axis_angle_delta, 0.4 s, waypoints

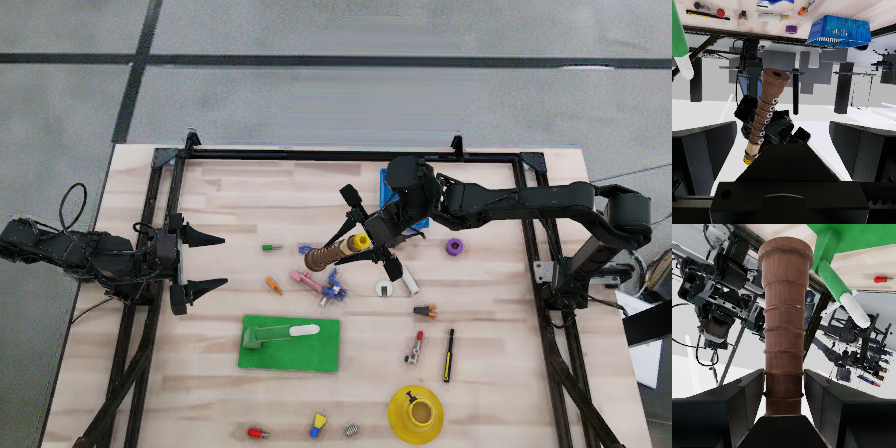R 13 30 248, -44 86 -26, -77 -51 -38, 32. L 13 249 196, 17 -96 -20, 98 19 -7, 79. Camera -296 25 1045, 42 0 -91, 1 -100 0

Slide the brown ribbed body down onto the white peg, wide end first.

right position: -8.8 -5.9 0.5; rotation: 0.54 -0.37 0.75 29.0; gripper: 0.0
left position: 0.0 0.0 0.0
